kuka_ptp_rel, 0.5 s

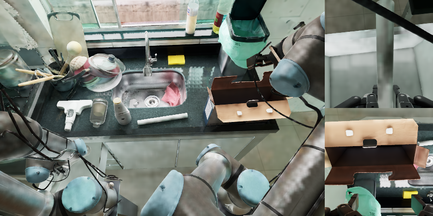R joints 45 -128 110 -94 -70 -41, 369 -351 419, 48 1 -88, 0 100 1, 88. L joints 115 -79 155 -156 -84 30, 138 540 -79, -20 2 -98, 11 99 0, 27. Camera -101 5 917, 53 0 -85, -3 -100 -2

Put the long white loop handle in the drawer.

L: PTP_REL {A1 -2.95, A2 3.97, A3 -0.07, A4 -3.98, A5 -1.30, A6 -4.67}
L: GRIP(0.0)
